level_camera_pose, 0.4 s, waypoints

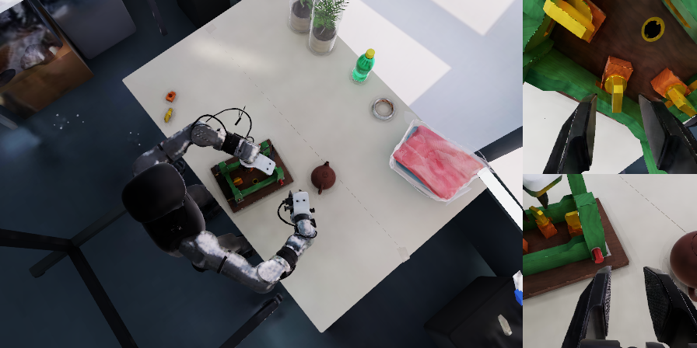R 105 1157 243, -11 50 86, 99 0 13, 27. L -53 1192 351, -6 100 4, -40 1 -91, 35. Camera 1257, -1 97 26, 100 1 0
R526789311489550586599500513027 L487798338494600504460501409035

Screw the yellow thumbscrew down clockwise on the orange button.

L487799338493600504461501408036
